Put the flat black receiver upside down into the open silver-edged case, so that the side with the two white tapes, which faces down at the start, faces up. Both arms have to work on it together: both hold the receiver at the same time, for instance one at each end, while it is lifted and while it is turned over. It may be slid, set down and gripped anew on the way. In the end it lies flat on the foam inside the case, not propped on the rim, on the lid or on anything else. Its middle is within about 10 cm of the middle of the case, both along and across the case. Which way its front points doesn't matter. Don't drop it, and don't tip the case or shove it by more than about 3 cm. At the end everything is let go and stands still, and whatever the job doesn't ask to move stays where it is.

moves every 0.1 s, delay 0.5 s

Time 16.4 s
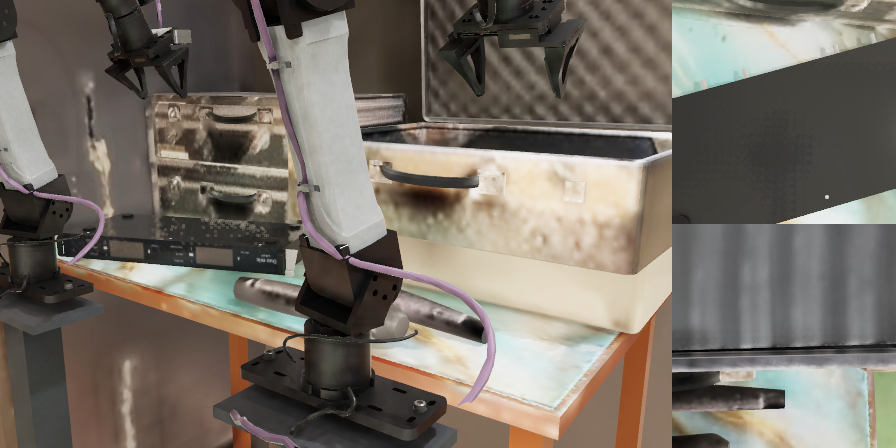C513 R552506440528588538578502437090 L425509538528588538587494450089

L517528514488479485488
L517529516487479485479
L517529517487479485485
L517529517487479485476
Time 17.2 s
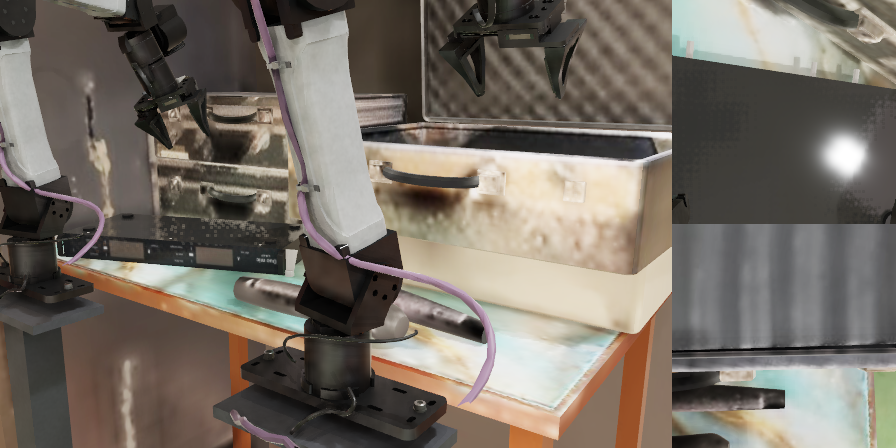C513 R552506440528588538578502437090 L433528546536589528593466490067

L518528520488481486483
L518528519488481486477
L518528518489482487485
L513519513492487490500
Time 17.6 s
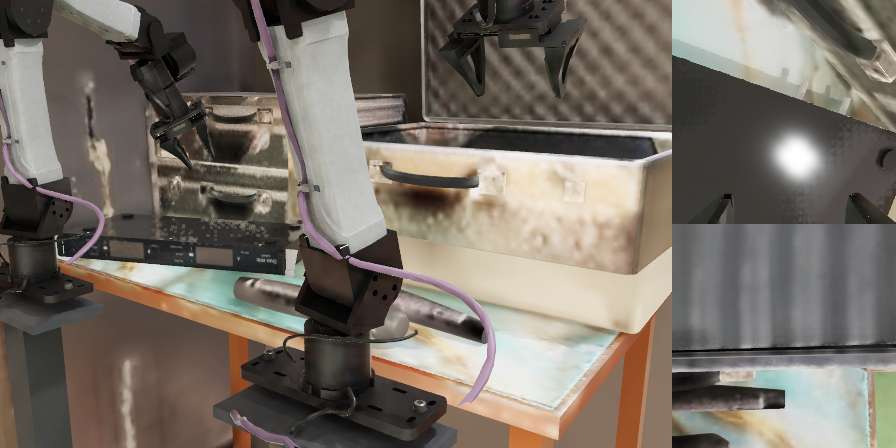C513 R552506440528588538578502437090 L438539550541588525589455513035

L512516512492488491500
L512514511493489491500
L512516510492489492500
L509513506493492494500
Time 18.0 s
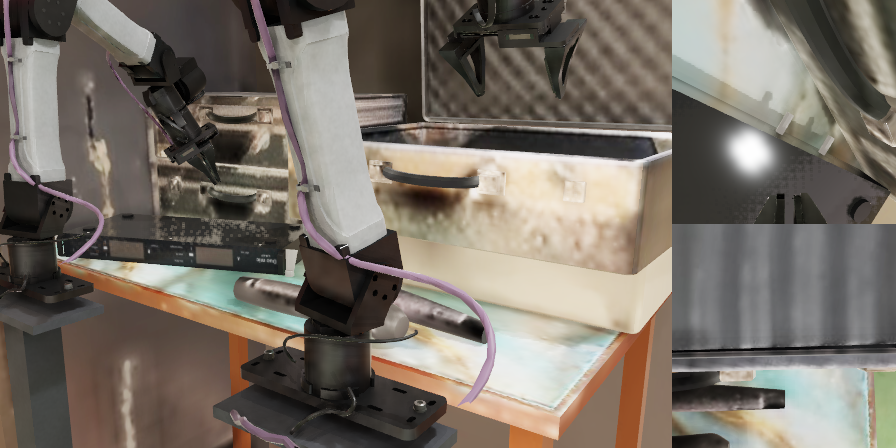C513 R552506440528588538578502437090 L443549556546586523579449534001

L508511504494494495500
L507509504495495495500
L507510504495495495500
L507511503495496496500
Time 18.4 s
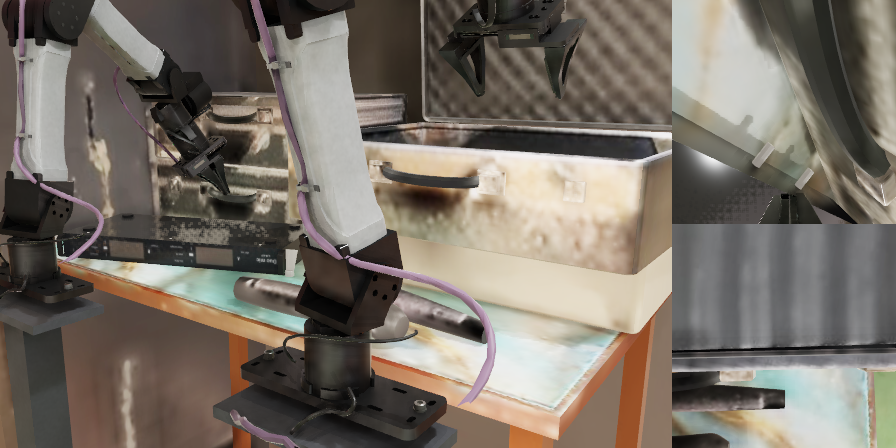C513 R552506440528588538578502437090 L447554560549584523570446546000

L507510502495496496500
L506510502495496496500
L506510502495496496500
L505508500495497497500
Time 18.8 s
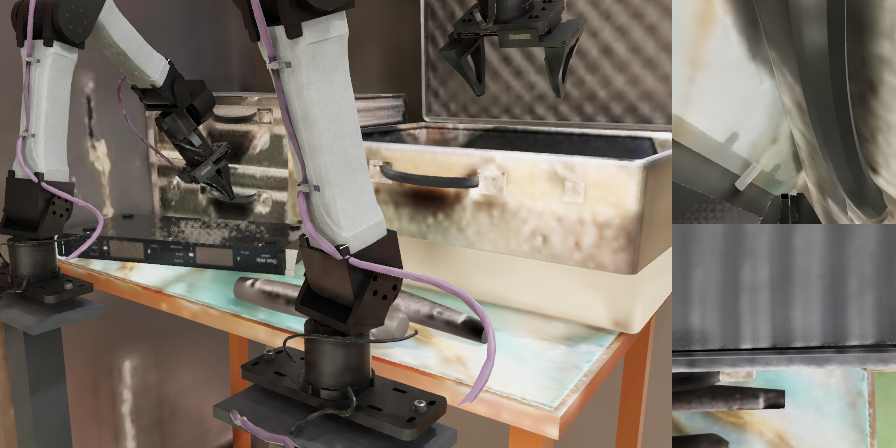C513 R552506440528588538578502437090 L448557563551582524564445553000

L504506499496499498500
L503504498497500498500
L502503498497500498500
L502503498497500499500
